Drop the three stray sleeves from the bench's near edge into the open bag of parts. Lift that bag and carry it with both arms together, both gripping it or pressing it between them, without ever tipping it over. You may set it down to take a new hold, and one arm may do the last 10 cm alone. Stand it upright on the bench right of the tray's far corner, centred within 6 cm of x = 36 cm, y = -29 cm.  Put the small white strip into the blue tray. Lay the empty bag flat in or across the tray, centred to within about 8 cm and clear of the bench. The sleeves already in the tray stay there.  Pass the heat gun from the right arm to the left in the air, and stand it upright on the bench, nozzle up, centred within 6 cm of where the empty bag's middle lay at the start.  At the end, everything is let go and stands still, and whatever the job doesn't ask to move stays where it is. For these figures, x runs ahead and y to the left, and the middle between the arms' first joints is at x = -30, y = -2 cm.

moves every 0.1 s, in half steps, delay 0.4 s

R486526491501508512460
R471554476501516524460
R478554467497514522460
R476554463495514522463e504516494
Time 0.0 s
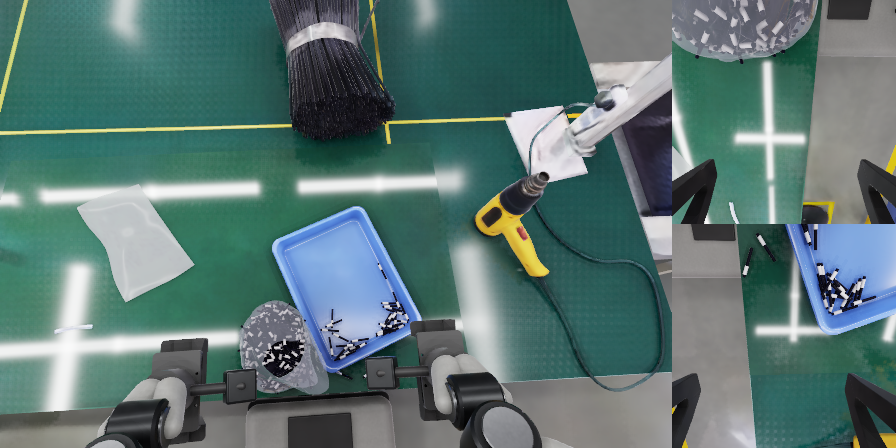C571 R540668247499600503496497600083e598583194 L448669240500600500506500400089e397581184

R469558472501516526479e502518494
R481548479499514520492
R479552475499514520500
R475560475501518526500
R483554475497516520500
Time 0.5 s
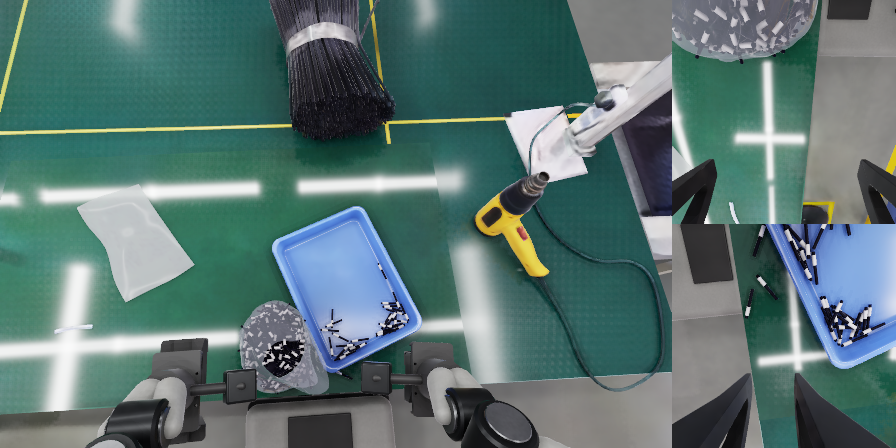C571 R533679243481598506508495600017e599587192 L448669240500600500506500400089e397581184

R489556475497516520500e498522498
R483554487501516524500e498524500
R489554481499514518500
R485544483497508512500
R489540487498504508500
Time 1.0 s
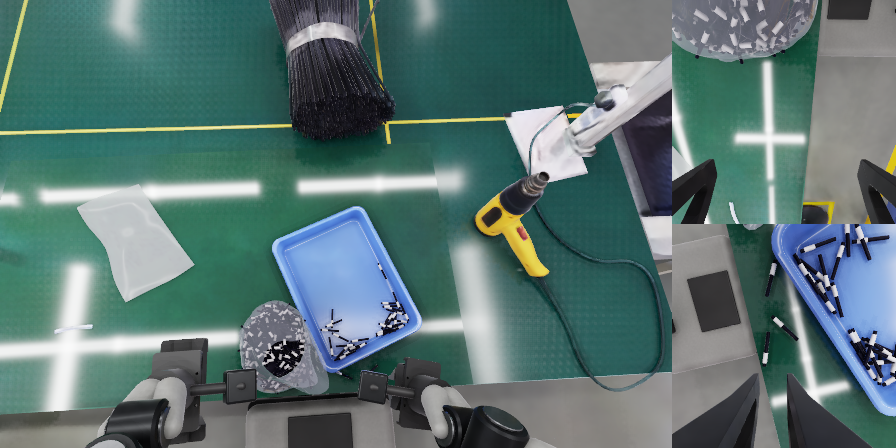C571 R528690239463592512520496598017e600594191 L448669240500600500506500400089e397581184

R492536494498504506500
R494530494498504506500
R494522496
R494520496500502504500
R494516498
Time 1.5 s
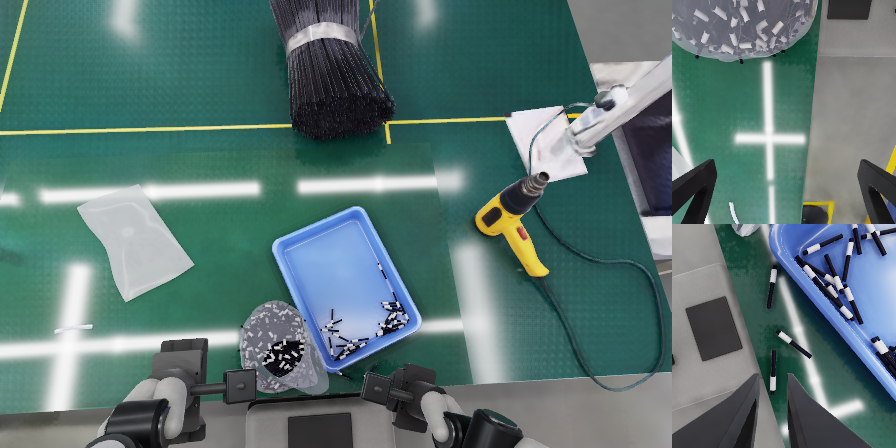C571 R526701236455588514527499596017e600599191 L448669240500600500506500400089e397581184

R496516496
R496516498500502502500
R496516498
R496514496
R496508498
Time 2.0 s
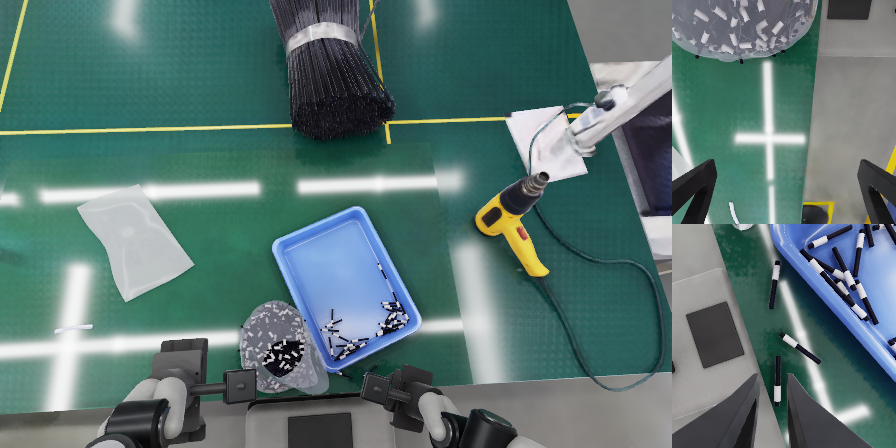C571 R526705236453587514528499596017e599603191 L448669240500600500506500400089e397581184

R496504500
R498504500
R498504498
R498504498
hold
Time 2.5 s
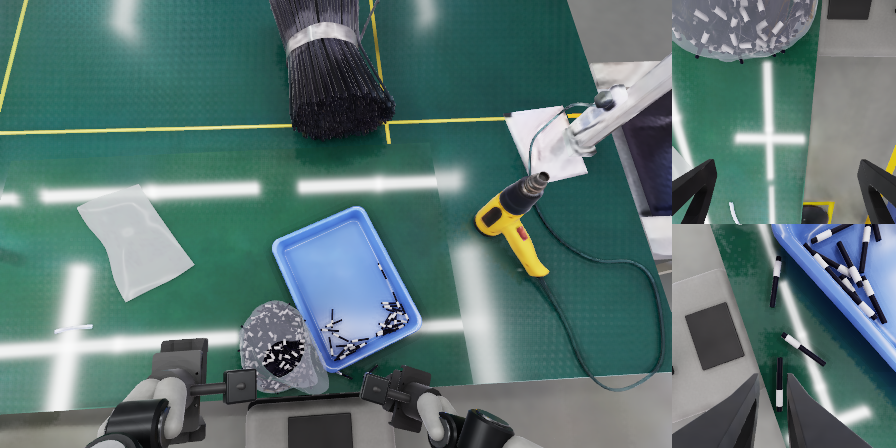C571 R526707235453587515529500596017e599604191 L448669240500600500506500400089e397581184

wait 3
R502508502
R504514504
R504518502
R500518502
R500510500
R498508498
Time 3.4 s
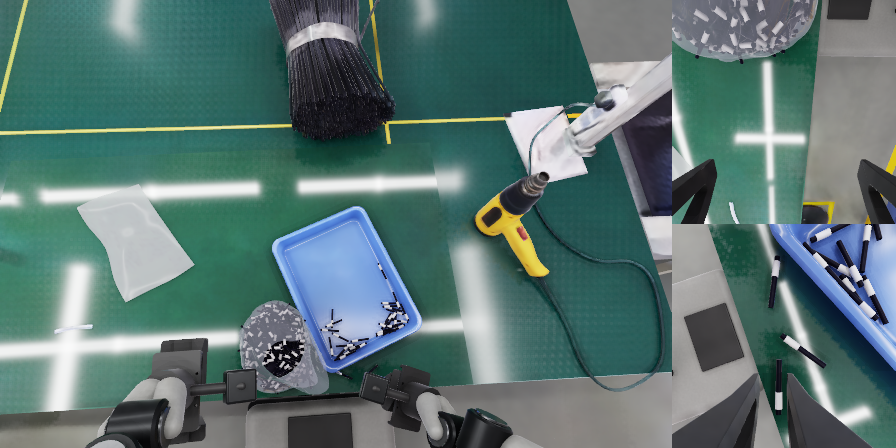C571 R526708236453587515529499596017e599605191 L448669240500600500506500400089e397581184

R498510498
R500512498
R498512498
R498512498
R498512496
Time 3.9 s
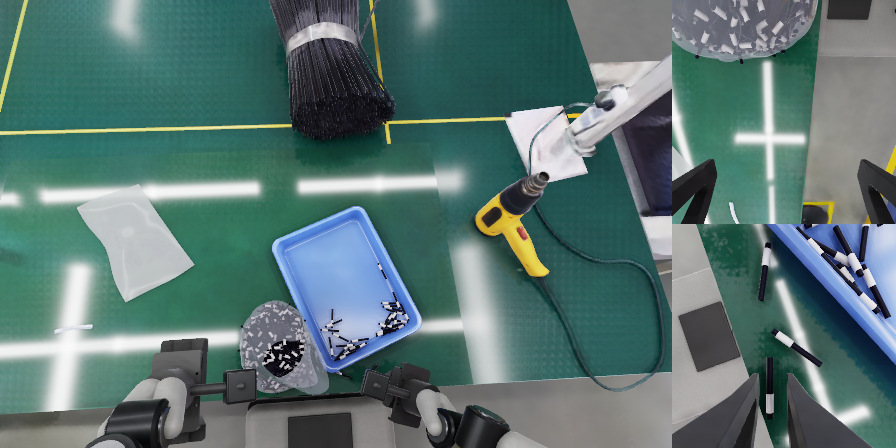C571 R527712237453587516530499595017e598608192 L448669240500600500506500400089e397581184

R498508494
R498506494498500502488
R498506494498500502488
R498502492
R500502492
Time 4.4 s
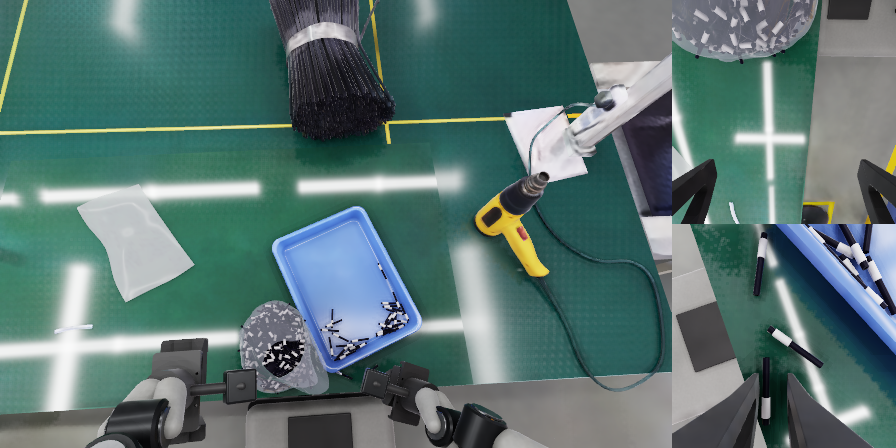C571 R527713237453587516529499596018e598609192 L448669240500600500506500400089e397581184

R500502492
R500502492
R500502492
R498502492
R498502496
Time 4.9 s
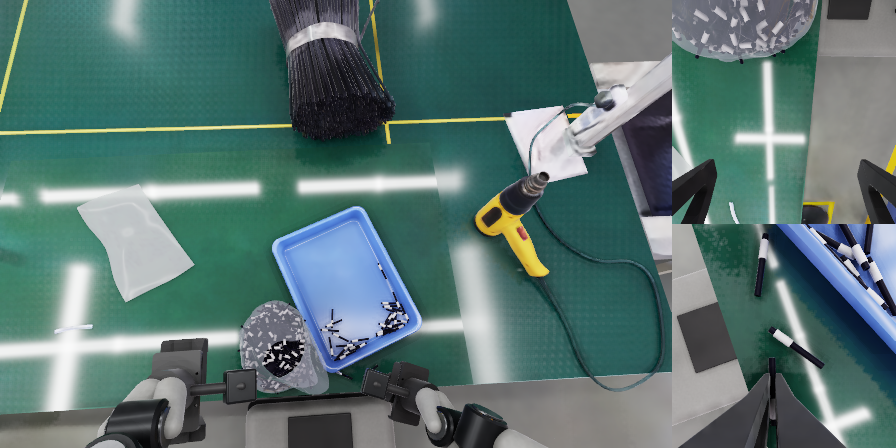C571 R527713237452587516529499596004e598606191 L448669240500600500506500400089e397581184

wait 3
R500456500500500500496
R500412500
R503384514504500504500
R511384527506500504507
R511388527504498506500
R505386528506498508500
R488388535508498508500
R472392537506498508500
R450424529506498508500
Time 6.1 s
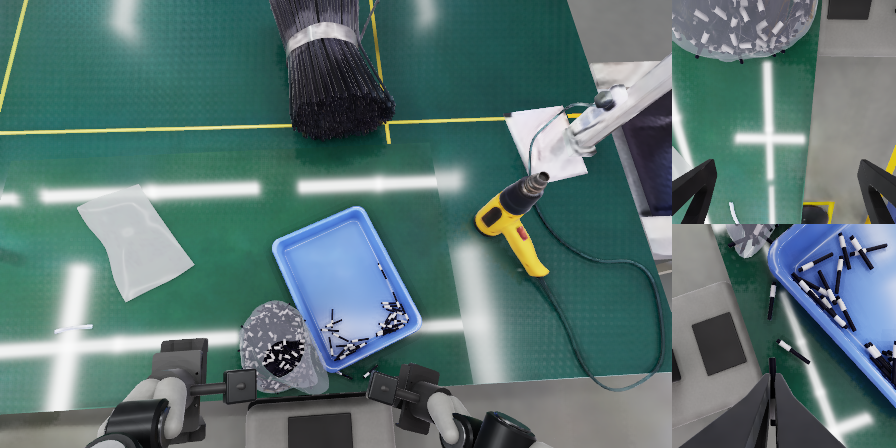C571 R526691237448584514529501596003e601593188 L448669240500600500506500400089e397581184

R437454523506498508500
R431472516504498508500e484512539
R425480514504496508500e478516547
R425484522506496506500
R425488524506498506500
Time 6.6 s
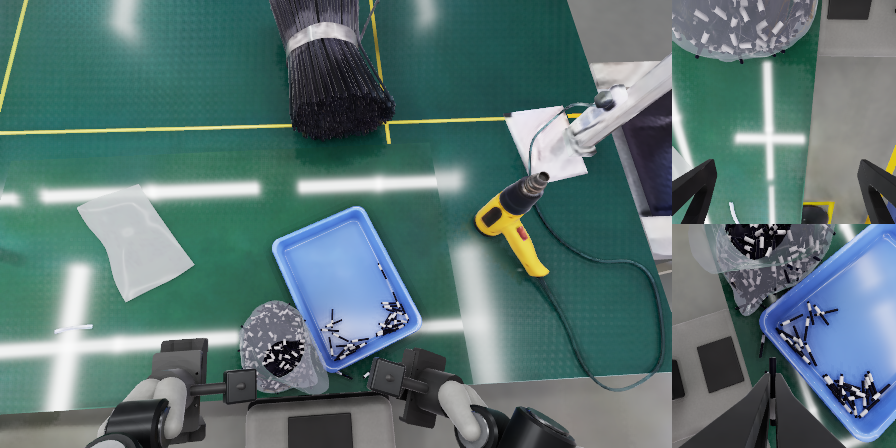C571 R518670244442579517528500596003e601583188 L448669240500600500506500400089e397581184

R423494516
R423500516504498502500
R429502512
R453500510502500502500e474516535
R463500510e476508529
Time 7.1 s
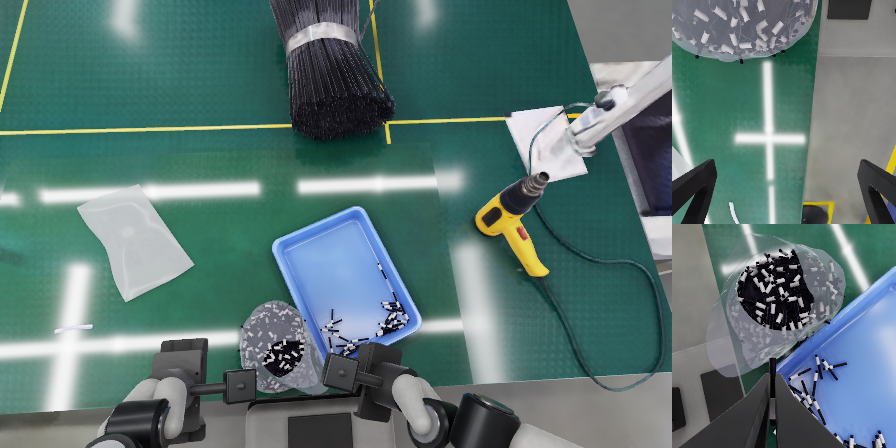C571 R500668246437575517526500596003e596591198 L448669240500600500506500400089e397581184

R465500512
R463498512
R469498510
R479498513
R484500509
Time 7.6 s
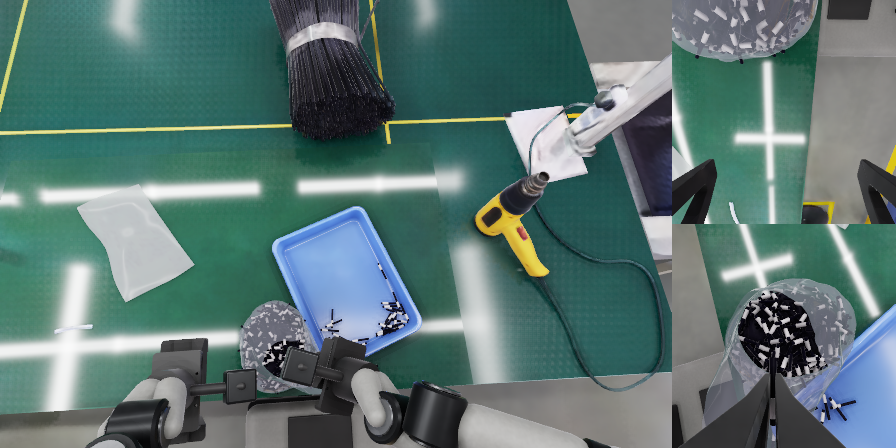C571 R487670248436574518526500597003e589599207 L448669240500600500506500400089e397581184

R486500505
R488500505
R488500507
R488500507
R488500507
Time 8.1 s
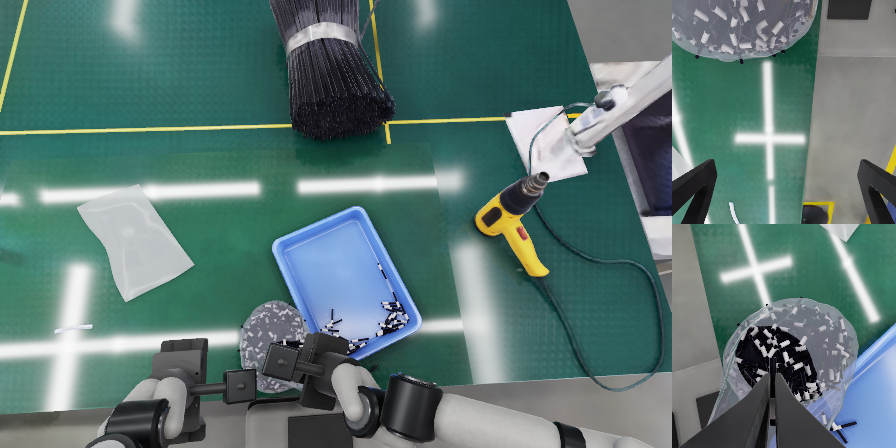C571 R482670249435574518526499597003e586602211 L448669240500600500506500400089e397581184

R494498506
R500496506
R502496506
R502496504
R502496504
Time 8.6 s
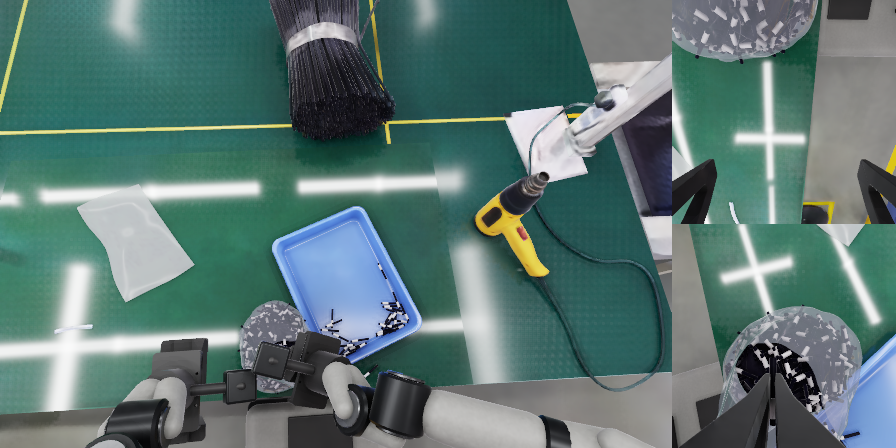C571 R479671250435574518526499597003e584604212 L448669240500600500506500400089e397581184

R500496504
R500498504
hold
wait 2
R500498502500500500515
R500500502500500500515
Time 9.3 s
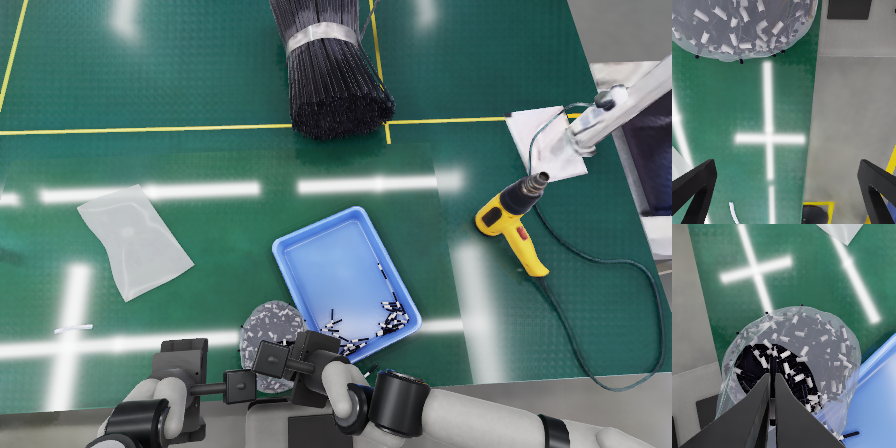C571 R479671250436574518526499597003e584604212 L448669240500600500506500400089e397581184

R500500500500500500510
hold
hold
hold
hold
R530498498
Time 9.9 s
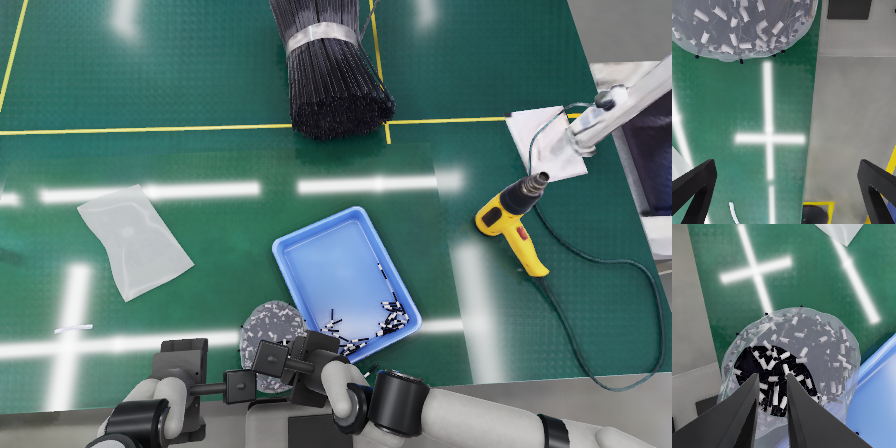C571 R479671250436574518526499597017e585603212 L448669240500600500506500400089e397581184

R560494495
R584496496
R554500495
R548498492500496496500
R557492491500490496500
R558494493500492494500
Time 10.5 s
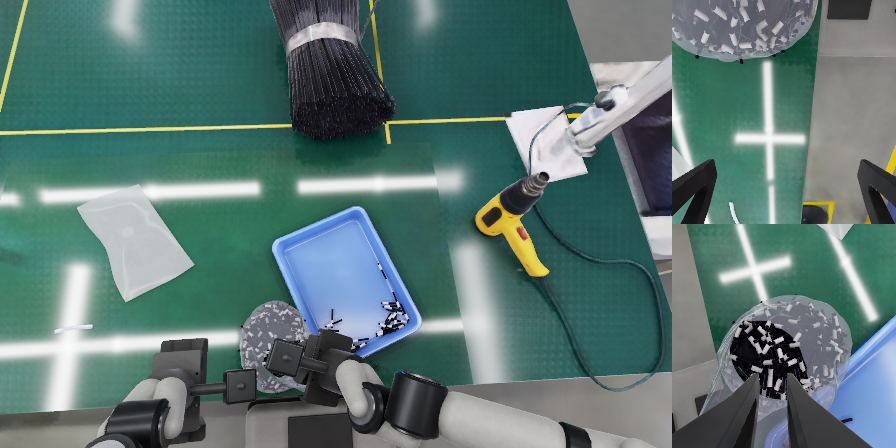C571 R488670251436574519527499596017e588599208 L448669240500600500506500400089e397581184

R556500497503486484500
R551500491505474478500
R552502495507470476500
R556508495505472474500
R551516489503472474500
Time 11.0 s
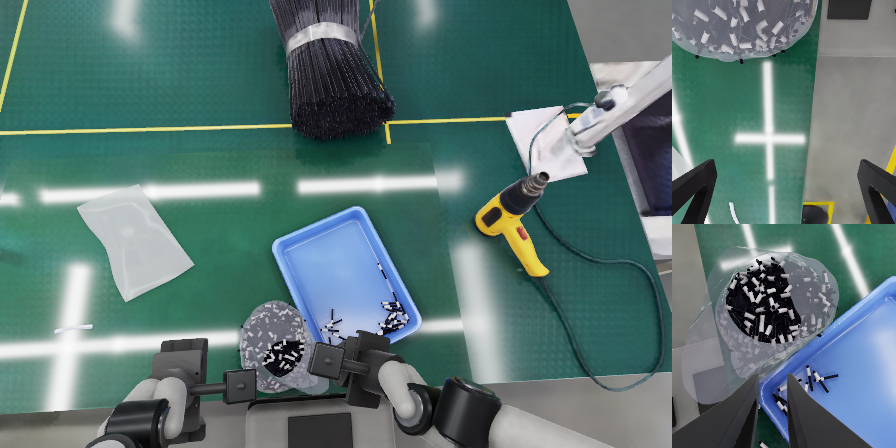C571 R502669249440579513517496599017e594588201 L448669240500600500506500400089e397581184

R551522491505472474500
R546534492505472474500
R539540490503472474500e487490511
R527542489503472476500e483498519
R511540489505468478500
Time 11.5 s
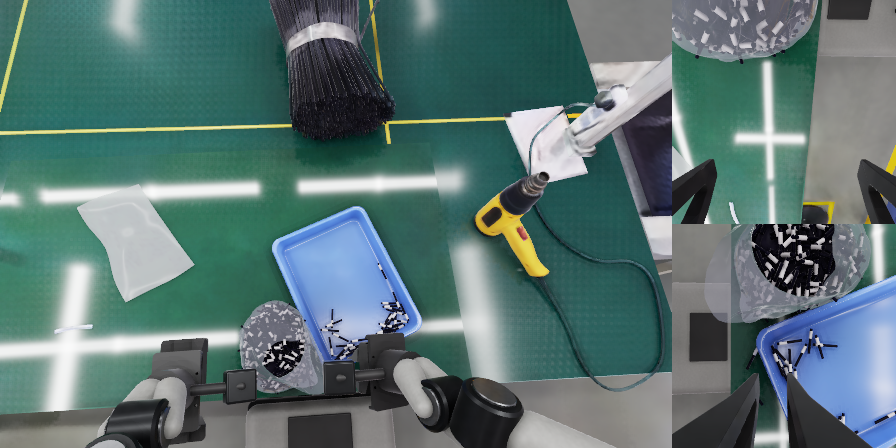C571 R514673246457590504489491599017e594583200 L448669240500600500506500400089e397581184

R509546490505468476500
R507550486503468476500
R505550488503470476500
R506548492505470476500
R506550494505470474500
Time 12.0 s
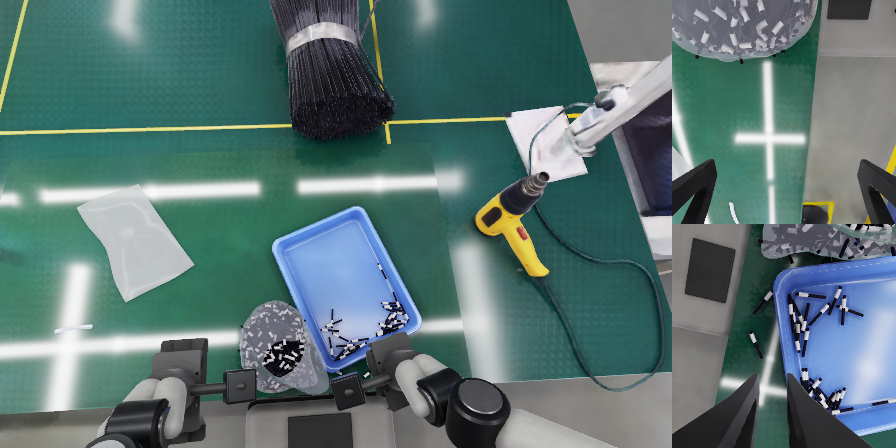C571 R520683244476597500466491594017e591583203 L448669240500600500506500400089e397581184

R504550494503470474500
R500546496501482486500
R498540496500494496500
R500538492
R502532494
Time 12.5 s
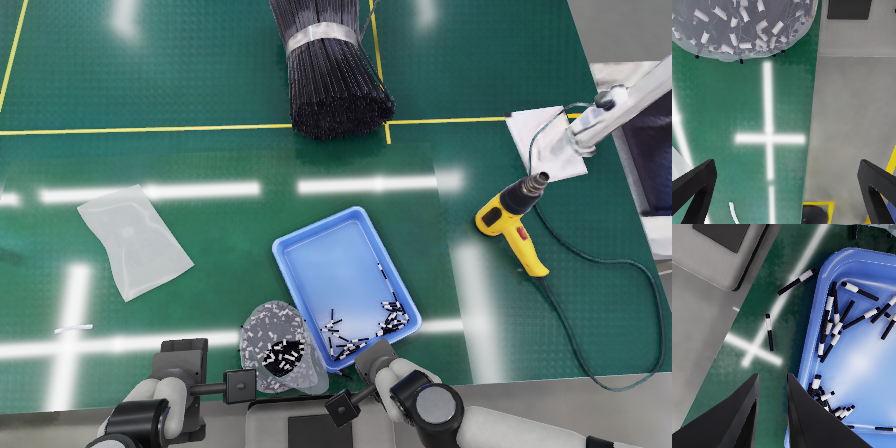C571 R523696242497600500442498581017e584587210 L448669240500600500506500400089e397581184

R496524494
R498522494
R498518496
R500516496
R498516496
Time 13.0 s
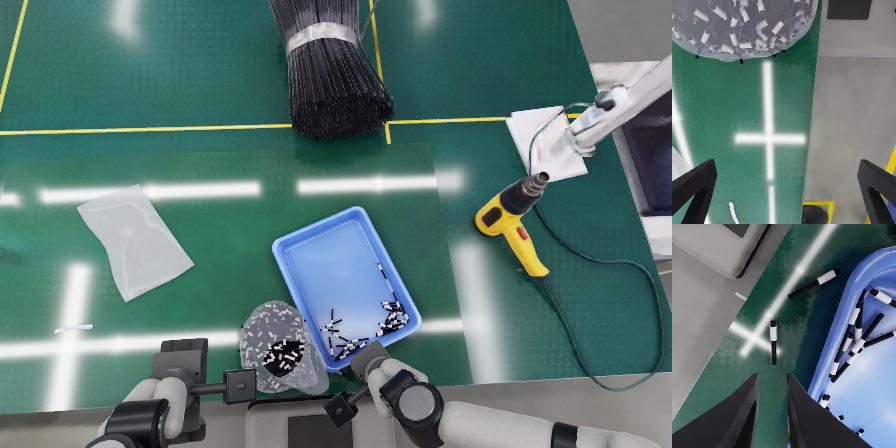C571 R523703242500600500440500580017e581592214 L448669240500600500506500400089e397581184

R498516496
R498516494
R498510494
R498506496
R498504496
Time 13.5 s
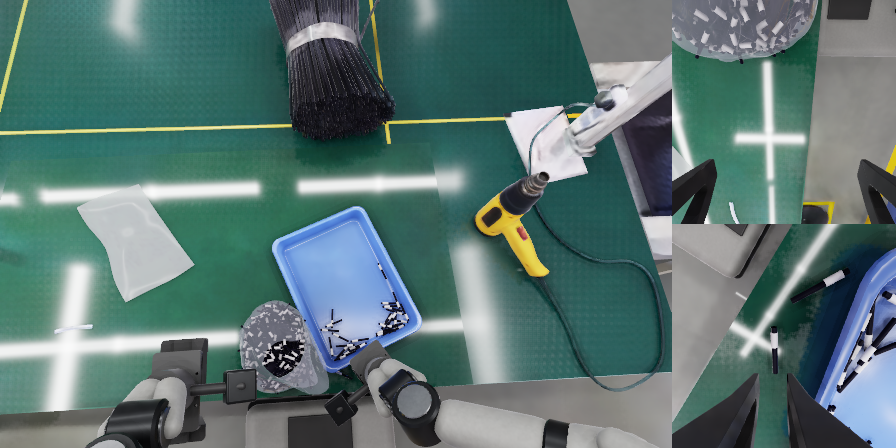C571 R524706242500600500440500580017e581594214 L448669240500600500506500400089e397581184

R498504496
R498504496
R498504496
R498504498
hold
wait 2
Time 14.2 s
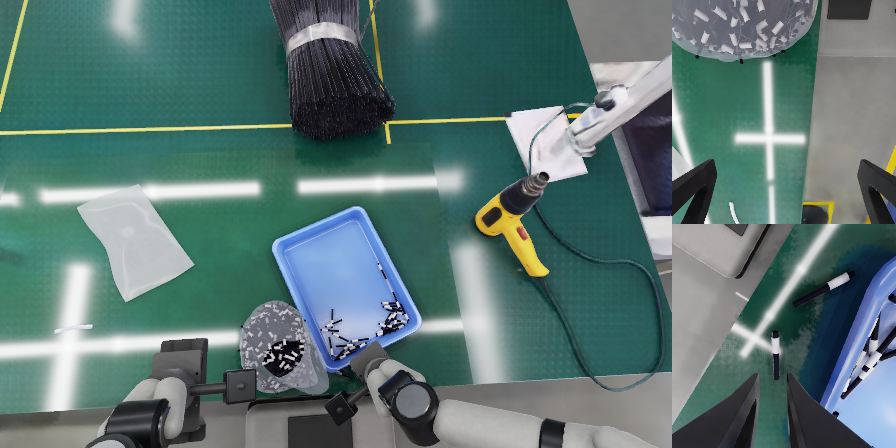C571 R524708242500600500440500580017e580596214 L448669240500600500506500400089e397581184

R498506500500498500500
R498514500
R500520500
R500520500
R500518500
R498514502
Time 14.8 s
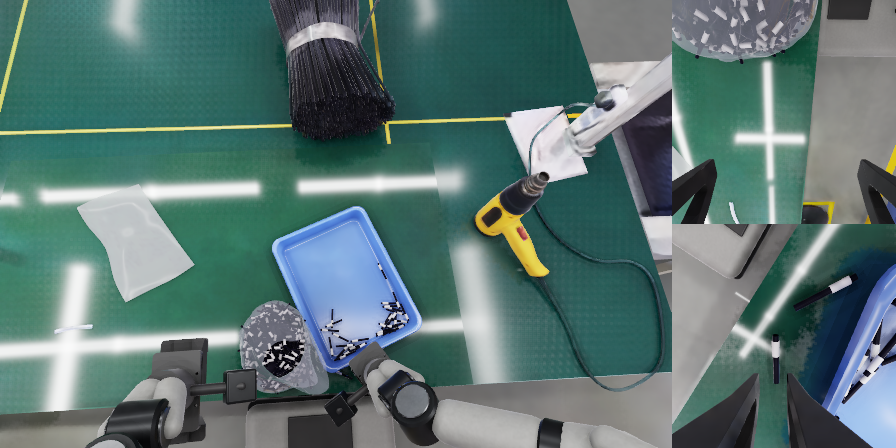C571 R523709242500600500439500580017e580597215 L448669240500600500506500400089e397581184

R496510504
R498510504
R498510504
R500512502
R500510502
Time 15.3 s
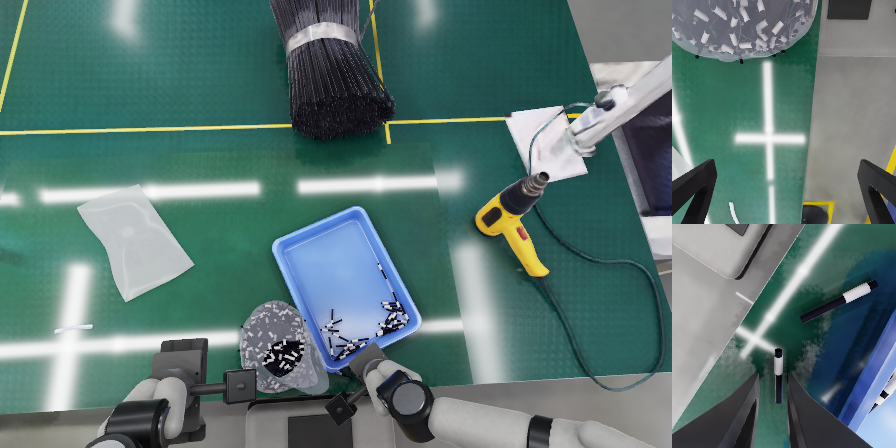C571 R524713241501600500439500580017e579599215 L448669240500600500506500400089e397581184

R500508502500498500489
R500506500500498500489
R502504496
R504504494
R504504494
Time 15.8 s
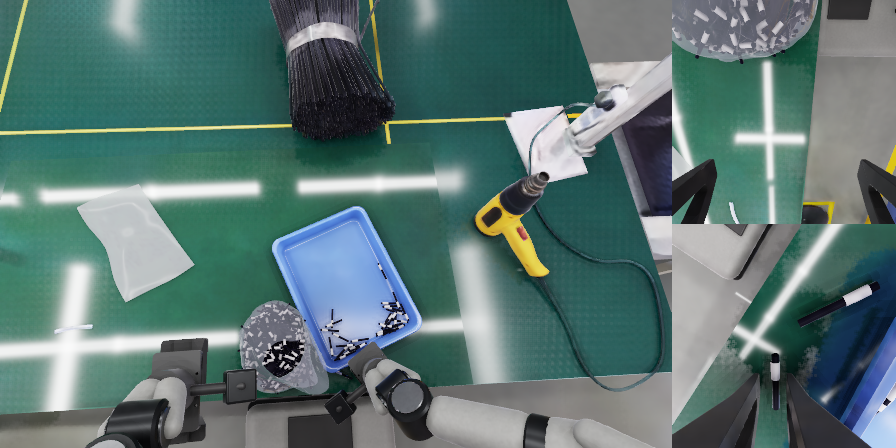C571 R523714242500600500439500579010e579600215 L448669240500600500506500400089e397581184

R504504494
R504504496
R502504496
R502504494
R504504494
R504504494
R504504494
R504504494
R502504496
R502504494
R504504494
R504504496
R504504494
R502504494
R502460496498502500496
R502418496
R504398504493510512500
R513404519491520522507
R517412517489522525500
R513414511487522525500
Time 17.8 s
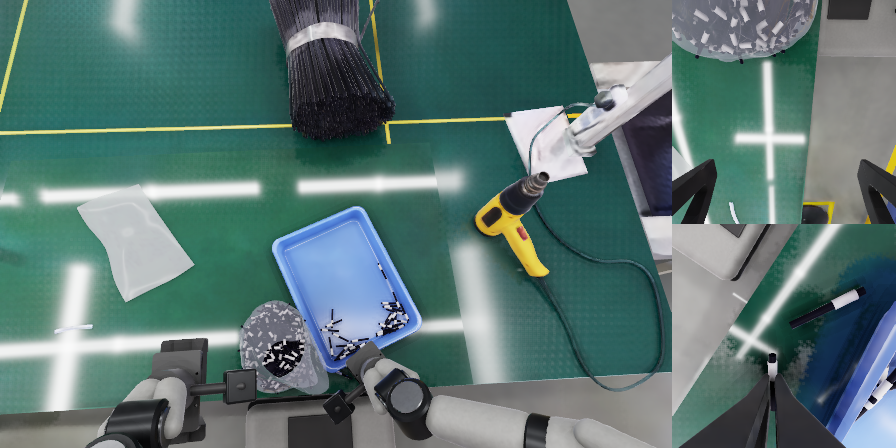C571 R521708240498600499437500578003e581597214 L448669240500600500506500400089e397581184

R501412510487520525500
R501412512487520525500
R487418515487520527500
R473424517487520527500
R451444516487518525500
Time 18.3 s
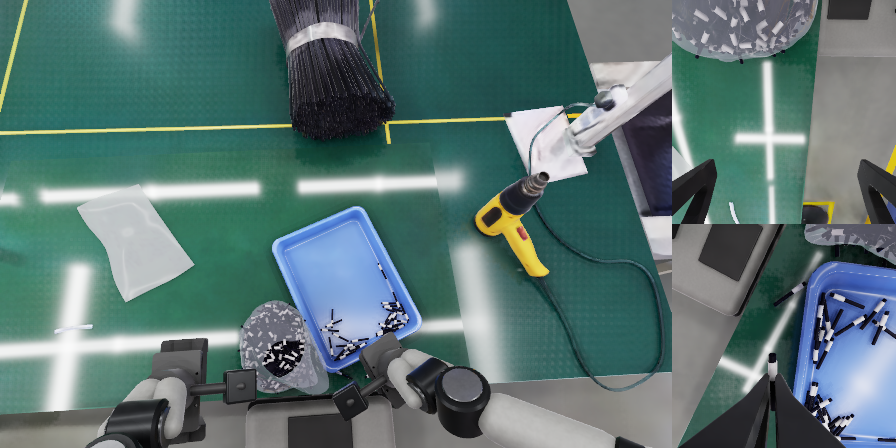C571 R521686244475596491452496588003e589584205 L448669240500600500506500400089e397581184

R437462511487516525500
R452480506491512518500
R446496503491512518500
R435500509489514521500
R442498505489510519500
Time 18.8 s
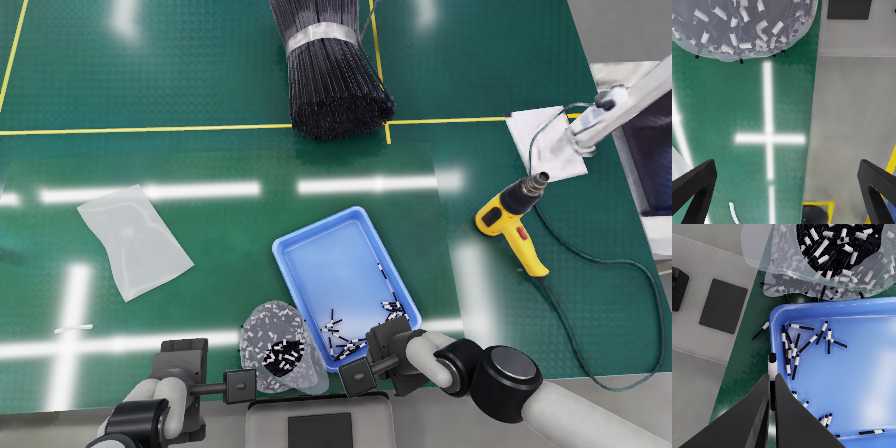C571 R513669248452587488468496595003e592580201 L448669240500600500506500400089e397581184

R446504503491508512500
R440504505493508510500
R434502505495506510500
R442504497496502506500
R460508498
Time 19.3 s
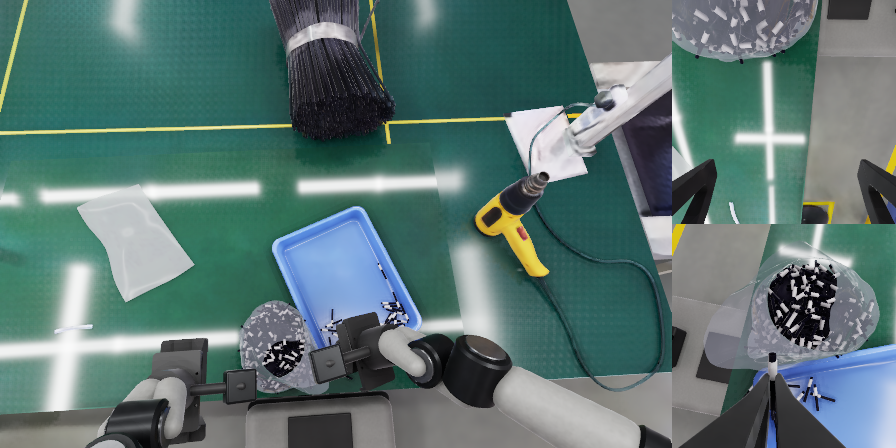C571 R499668249438578487477498597003e589587207 L448669240500600500506500400089e397581184

R468506498e487526513
R474504499e491522510
R478504497
R482504497
R486504497
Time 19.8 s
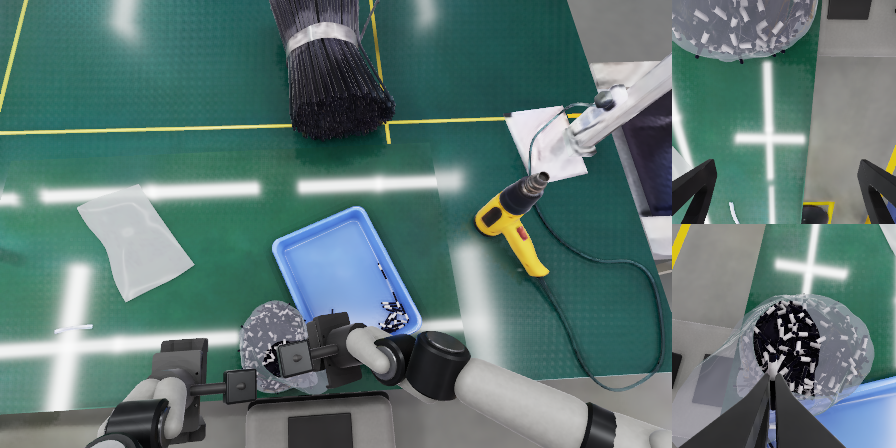C571 R487670250435575487480500598003e585593212 L448669240500600500506500400089e397581184

R488504497
R488504499
R490504499
R492504500
R496502500
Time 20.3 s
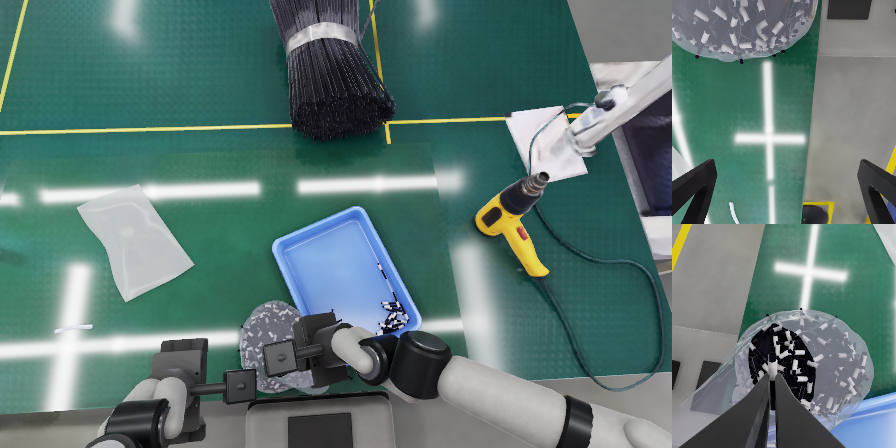C571 R482670250434574487479499598003e583596214 L448669240500600500506500400089e397581184

hold
hold
R502502500
hold
hold
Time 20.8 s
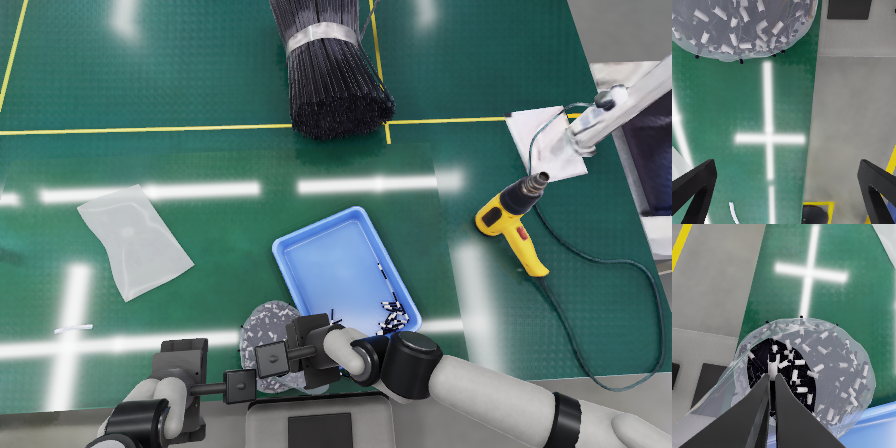C571 R480670249434574486479500598003e582597215 L448669240500600500506500400089e397581184

hold
R500500500500500500515
R500500500500500500515
R500502500500500500510
hold
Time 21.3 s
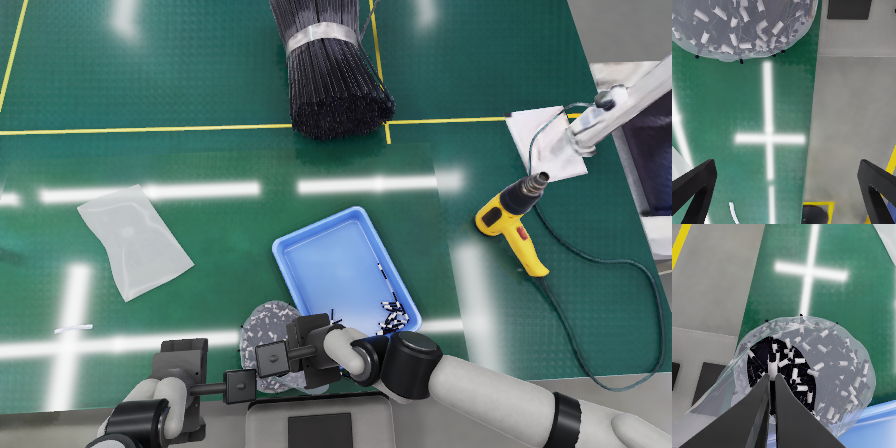C571 R480671249435575487479500598003e582597215 L448669240500600500506500400089e397581184

hold
hold
hold
R530496494
R559494489
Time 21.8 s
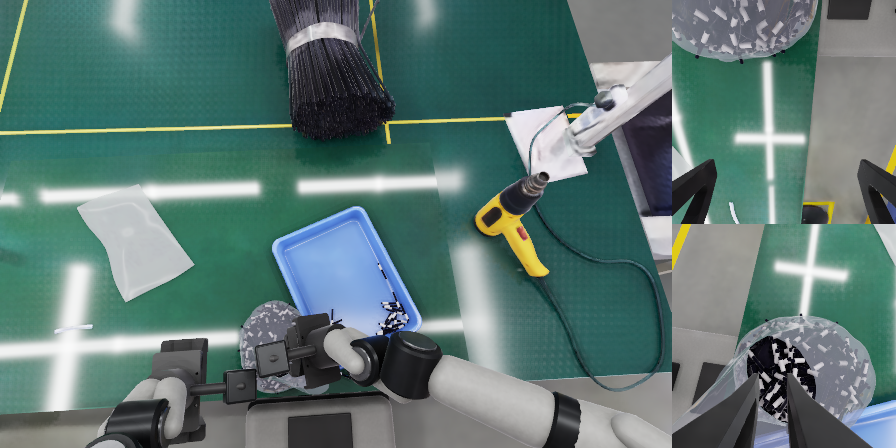C571 R480671249435575487480500598017e582597215 L448669240500600500506500400089e397581184

R583494488
R557498491
R551492491502504500500
R559490485502508504500
R571494484500512502500
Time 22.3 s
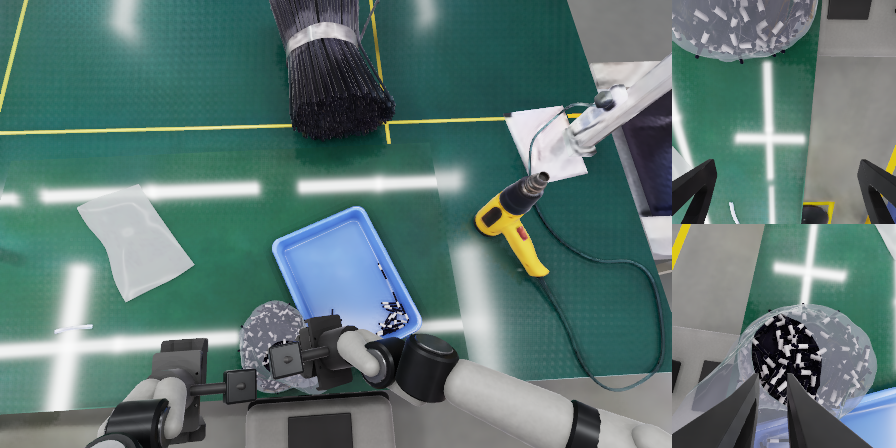C571 R489671248434574487481500598017e586594211 L448669240500600500506500400089e397581184

R575508490500522504500
R571516484502528508500
R553518477500524508500
R543536476498524506500
R535546480500528508500
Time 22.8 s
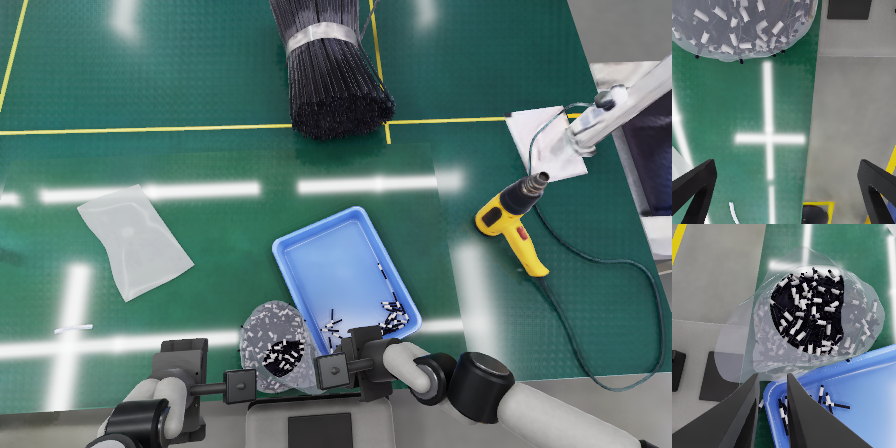C571 R503670247432573495489498599017e594588201 L448669240500600500506500400089e397581184

R527546475498524508500
R521554475498524508500
R519562487502528508500
R513556483500524506500
R503560480498522506500
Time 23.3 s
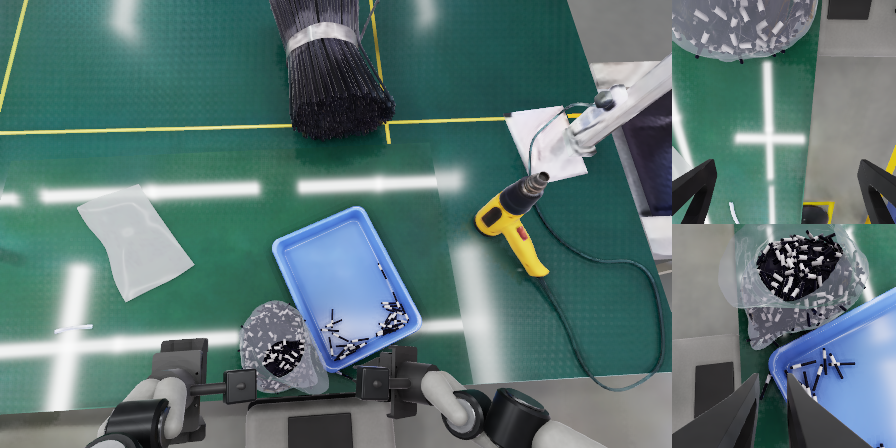C571 R513679240427568510511498599017e598588193 L448669240500600500506500400089e397581184

R495560490499524510500
R491558488499522510500
R490548491500512504500
R484534503
R484526509
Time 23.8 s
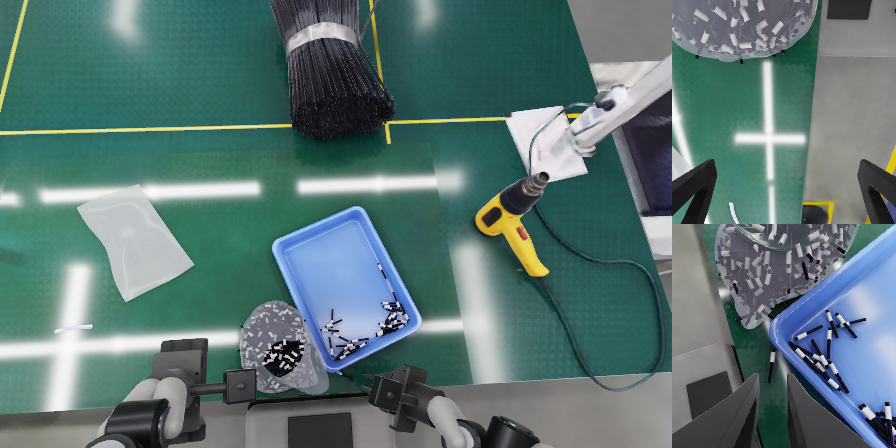C571 R516693239428563528534498594017e598597192 L448669240500600500506500400089e397581184

R486522505
R488518501500500502500
R490514503
R494510506
R494508504
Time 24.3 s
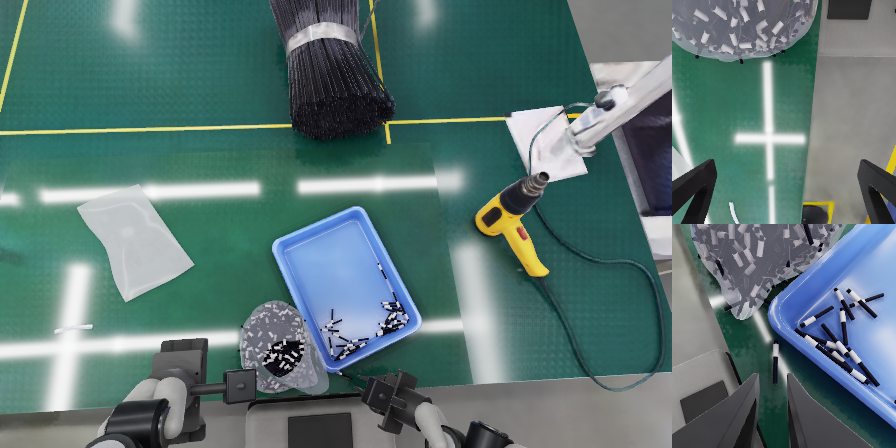C571 R514703238429563531540500592017e596607193 L448669240500600500506500400089e397581184

R494508504
R494508504
R494508504e500516494
R496502504e502512492
hold
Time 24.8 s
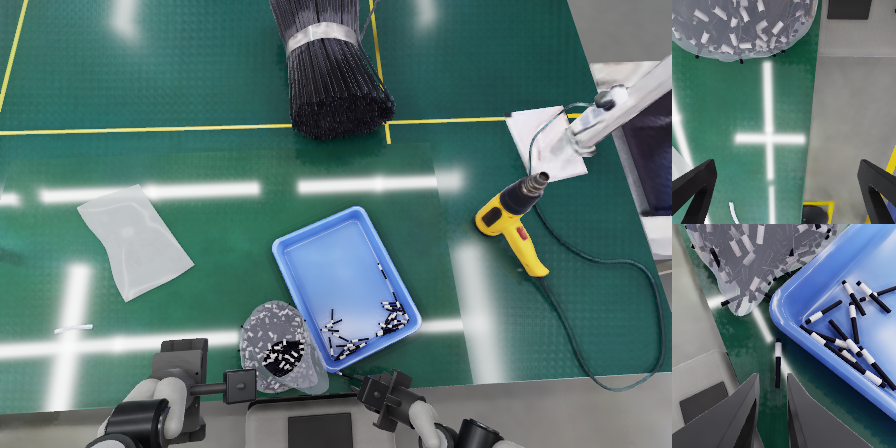C571 R513707238429563531540500592017e595611194 L448669240500600500506500400089e397581184

R496498494
R498500494
R498500496
hold
hold
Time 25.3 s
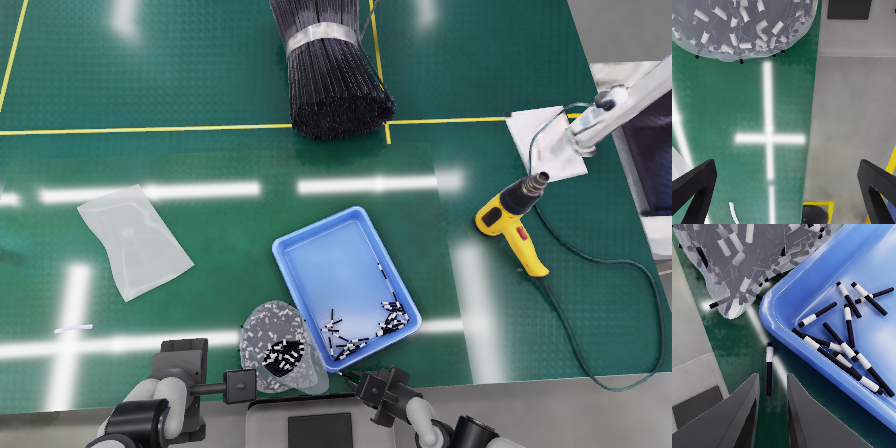C571 R512708240429562533541499591017e595613194 L448669240500600500506500400089e397581184

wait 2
R496506500
R492512500
R492510500
R490508505
R493510510
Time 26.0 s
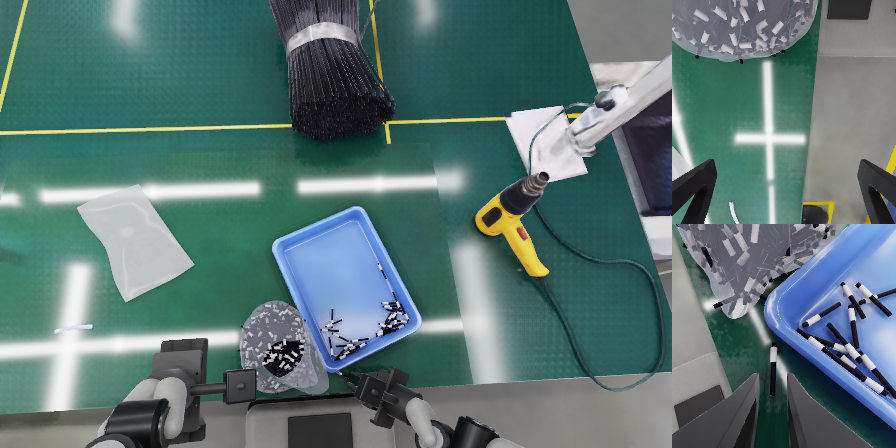C571 R512708239428562532540499592017e595614194 L448669240500600500506500400089e397581184

R494512508
R494512506
R494510506
R494510508
R494508508
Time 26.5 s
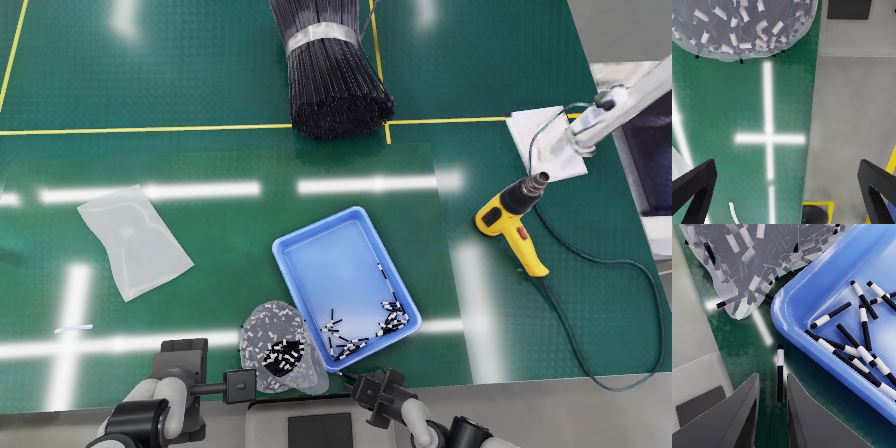C571 R510710239428562531540500592017e594616194 L448669240500600500506500400089e397581184

R498504506502502500489
R498500506502502500489
R500500504500502500495
R500500506
R500500504
